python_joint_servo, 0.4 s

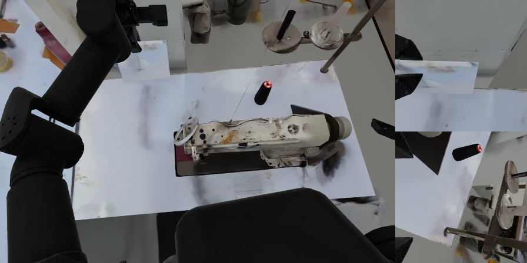R joints 25 -37 -52 -104 -13 32 72, 369 -545 185, 70 40 -59, 50 -87 1, 108. L joints -73 25 -64 -66 -29 35 -79, 668 210 196, 31 0 -95, -95 -2 -31, 23. Camera 140 47 814, 31 -3 -95, -9 -100 0
right.servo_j([0.440, -0.648, -0.906, -1.818, -0.220, 0.551, 1.264])
right.gripper.move(0.108)
left.servo_j([-1.279, 0.440, -1.120, -1.144, -0.510, 0.611, -1.380])
left.gripper.move(0.023)

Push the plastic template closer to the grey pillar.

left.servo_j([-1.287, 0.426, -1.116, -1.108, -0.511, 0.581, -1.350])
left.gripper.move(0.024)
